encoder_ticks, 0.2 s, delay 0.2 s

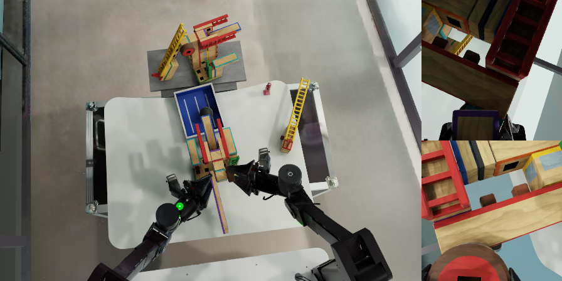R joints 15 92 34 40 -45 94, 338 -65 193, 43 87 -25, -38 -8 -92, 51. L joints -38 95 31 53 11 -107, 325 1 193, 65 -74 -20, 38 9 92, 31. Camera 150 25 1200, 29 -4 -96, -13 -99 0
2224,3098,2430,2498,1536,3112,51,1621,3132,2405,2646,2170,833,31

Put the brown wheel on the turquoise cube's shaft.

2250,3122,2388,2632,1513,3187,35,1574,3094,2430,2565,2144,847,16
